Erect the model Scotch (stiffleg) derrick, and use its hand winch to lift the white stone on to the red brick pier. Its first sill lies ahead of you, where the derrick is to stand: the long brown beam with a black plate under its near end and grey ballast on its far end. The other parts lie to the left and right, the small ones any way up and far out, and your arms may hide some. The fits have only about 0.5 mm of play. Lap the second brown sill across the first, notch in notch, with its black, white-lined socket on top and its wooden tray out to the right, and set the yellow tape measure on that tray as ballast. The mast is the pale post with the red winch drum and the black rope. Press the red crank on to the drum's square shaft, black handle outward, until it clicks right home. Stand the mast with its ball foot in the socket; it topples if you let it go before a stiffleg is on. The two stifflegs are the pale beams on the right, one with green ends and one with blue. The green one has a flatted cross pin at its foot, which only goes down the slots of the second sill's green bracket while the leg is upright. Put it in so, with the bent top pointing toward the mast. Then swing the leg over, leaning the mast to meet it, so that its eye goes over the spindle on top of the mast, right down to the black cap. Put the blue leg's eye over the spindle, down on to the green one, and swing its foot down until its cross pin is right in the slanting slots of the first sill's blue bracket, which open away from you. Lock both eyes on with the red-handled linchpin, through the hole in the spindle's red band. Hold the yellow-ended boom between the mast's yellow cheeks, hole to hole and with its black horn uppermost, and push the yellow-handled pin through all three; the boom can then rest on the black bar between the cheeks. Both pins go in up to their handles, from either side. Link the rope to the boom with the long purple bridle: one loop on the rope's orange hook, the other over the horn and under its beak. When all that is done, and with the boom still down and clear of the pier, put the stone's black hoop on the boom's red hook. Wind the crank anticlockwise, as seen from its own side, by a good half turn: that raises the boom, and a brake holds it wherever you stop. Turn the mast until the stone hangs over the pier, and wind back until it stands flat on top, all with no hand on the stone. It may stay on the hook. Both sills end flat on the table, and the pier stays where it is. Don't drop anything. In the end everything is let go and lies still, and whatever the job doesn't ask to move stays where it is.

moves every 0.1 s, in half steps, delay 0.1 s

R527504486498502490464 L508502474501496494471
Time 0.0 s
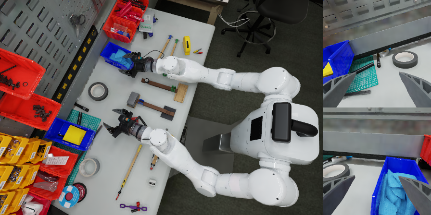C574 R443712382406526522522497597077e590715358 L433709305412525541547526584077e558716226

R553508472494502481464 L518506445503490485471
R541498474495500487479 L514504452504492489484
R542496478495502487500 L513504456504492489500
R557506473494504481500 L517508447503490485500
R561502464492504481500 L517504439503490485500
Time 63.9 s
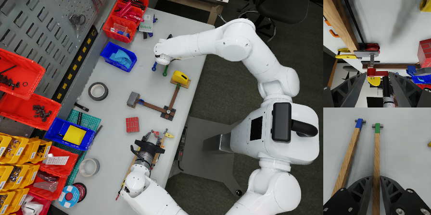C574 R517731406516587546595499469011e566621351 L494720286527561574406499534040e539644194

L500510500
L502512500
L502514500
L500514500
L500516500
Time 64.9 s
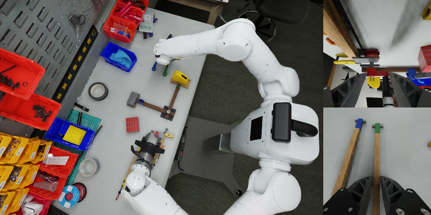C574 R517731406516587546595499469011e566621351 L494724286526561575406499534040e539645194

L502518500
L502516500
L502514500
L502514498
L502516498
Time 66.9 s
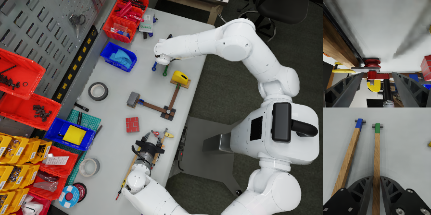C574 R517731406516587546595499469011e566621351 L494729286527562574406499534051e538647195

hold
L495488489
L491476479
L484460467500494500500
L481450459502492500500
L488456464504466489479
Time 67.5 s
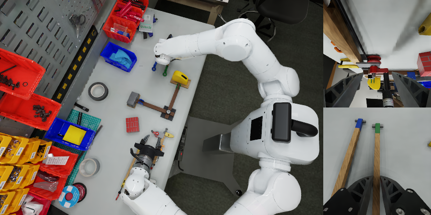C574 R517731406516587546595499469011e566621351 L493724281526562574406500534051e540646192

L493466471503440479479
L510476473505430460489
L514478480508424447500
L514488482506426437500
L517492484506430429500
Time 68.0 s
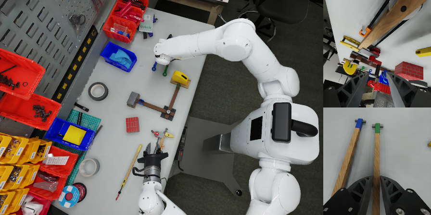C574 R517731406516587546595499469011e566621351 L492719274499556583409534476031e555645175

L513496485506434425500
L513500485503440421500
L511502487500444418500
L509504488498446416500
L509508486492446412500
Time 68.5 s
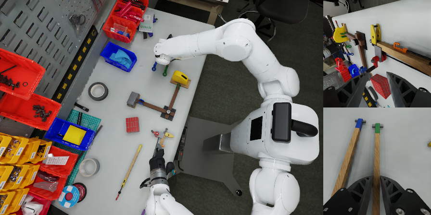C574 R517731406516587546595499469011e566621351 L495719271492559580479578441031e562646170

L509512486489444404500
L511514483482442395500
L512516481476438386500e441454565
L512518481471434379500e431464577
L522516487469434372500e423482587
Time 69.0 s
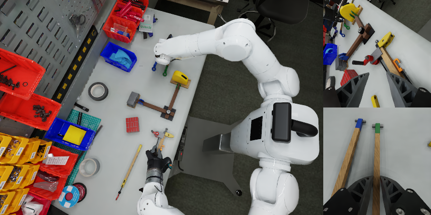C574 R517731406516587546595499469011e566621351 L495723267503568573553561441031e555638178

L527514492472444383500e426496582
L527506500477454401500e437508574
L513500505488476445500e463510545
L496506501495496489500
hold
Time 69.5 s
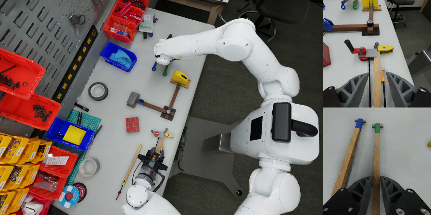C574 R517731406516587546595499469011e566621351 L499726265527570566592501461031e543637191

hold
hold
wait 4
L505512511
L509524523500498502500
L514528526
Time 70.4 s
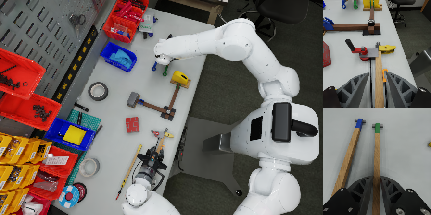C574 R517731406516587546595499469011e566621351 L499727267526570566592502462031e542638192

L515526519
L512524516
L509520512
L508512506
L505510505
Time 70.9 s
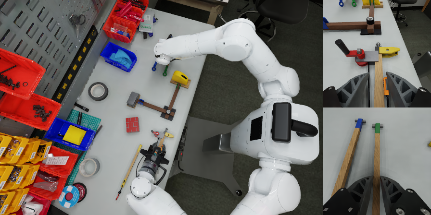C574 R517731406516587546595499469011e566621351 L501732272526570566592502462031e541639193

L503512505
L506514507
L506510507
L505508505
L503508505
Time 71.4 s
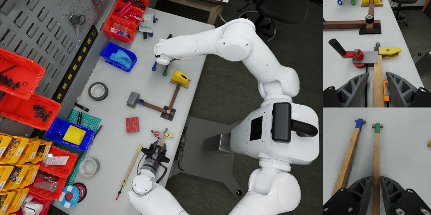C574 R517731406516587546595499469011e566621351 L502734274526570566592502462031e540639194

L503506503498500502477
L502504502498500502477
L500500498500500500488
L497500497500500500492
L498500498500500500492
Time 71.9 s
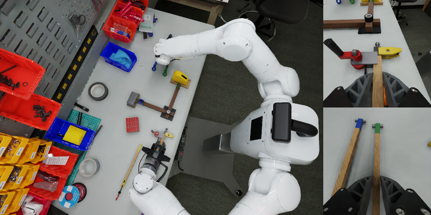C574 R517731406516587546595499469011e566621351 L503735275526571566592502462016e540639194

L500500500500500500492
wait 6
L500482500
L500464500
L499440506503508512490
L499426515504518520490
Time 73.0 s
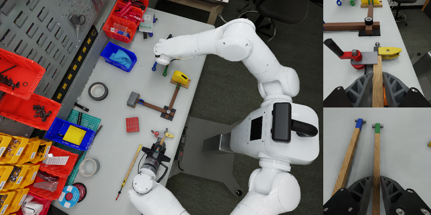C574 R517731406516587546595499469011e566621351 L503731274526571565592503461016e541637193

L502434534510542543490
L505450548515562564490e513478495
L513454557515570568490e511484493
L511454559518570570490
L514454560518570570490
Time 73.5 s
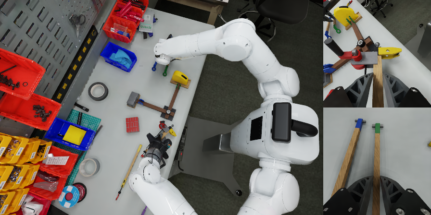C574 R517731406516587546595499469011e566621351 L504719283520577561552544427016e545631192

L518454560516570570490
L516452562517572574490
L518452563519576574490
L520454563518574572490e496540480
L520458561518572570490e492542483
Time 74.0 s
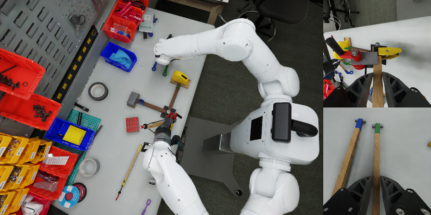C574 R517731406516587546595499469011e566621351 L507709298508579561460559430016e546632190

L522458561518572570490
L521460559516572570490
L521458559516574572490
L521460559516576572490
L520488543512556553490
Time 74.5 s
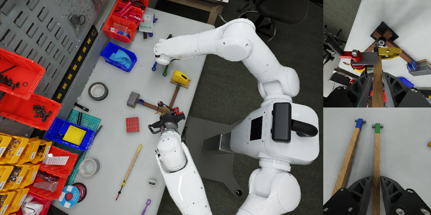C574 R517731406516587546595499469011e566621351 L510699312501572569404519482016e544639188

L514516526507532531490
L508528508503514512490
L505528503
L500516502
L498506500
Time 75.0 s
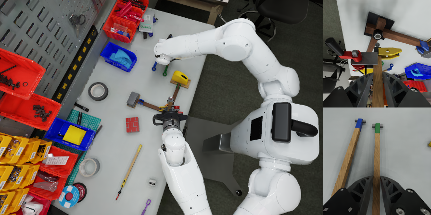C574 R517731406516587546595499469011e566621351 L513703316502570572400500503016e543640189

hold
hold
L498504498498500502490
L497510497
L500512498496502501490
L500512498
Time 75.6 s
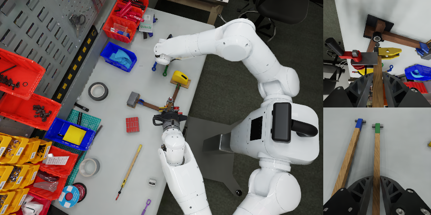C574 R517731406516587546595499469011e566621351 L512704316502570571400499504016e543641190

L500512500
L500508500
L500508500
L500510502
L500514500
